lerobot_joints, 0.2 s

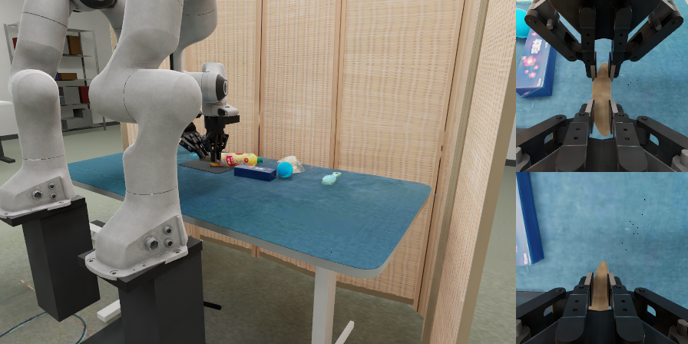R joints 9 16 17 -133 -8 148 76, 469 -16 95, 0 0 -100, -100 -2 0, 15. L joints -17 17 8 -135 -74 130 97, 470 49 97, -1 -72 -70, -100 0 1, 16. Camera -459 -858 400, 79 55 -28, 58 -82 0
{"right_j1.pos": 9.0, "right_j2.pos": 16.2, "right_j3.pos": 16.6, "right_j4.pos": -132.5, "right_j5.pos": -8.5, "right_j6.pos": 147.6, "right_j7.pos": 76.2, "right_grip.pos": 18, "left_j1.pos": -17.0, "left_j2.pos": 17.3, "left_j3.pos": 7.7, "left_j4.pos": -135.1, "left_j5.pos": -73.6, "left_j6.pos": 129.9, "left_j7.pos": 96.9, "left_grip.pos": 19}

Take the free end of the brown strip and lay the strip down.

{"right_j1.pos": 9.6, "right_j2.pos": 19.6, "right_j3.pos": 15.8, "right_j4.pos": -132.2, "right_j5.pos": -10.5, "right_j6.pos": 150.5, "right_j7.pos": 77.6, "right_grip.pos": 0, "left_j1.pos": -17.0, "left_j2.pos": 21.1, "left_j3.pos": 7.5, "left_j4.pos": -133.8, "left_j5.pos": -76.1, "left_j6.pos": 130.5, "left_j7.pos": 100.1, "left_grip.pos": 0}
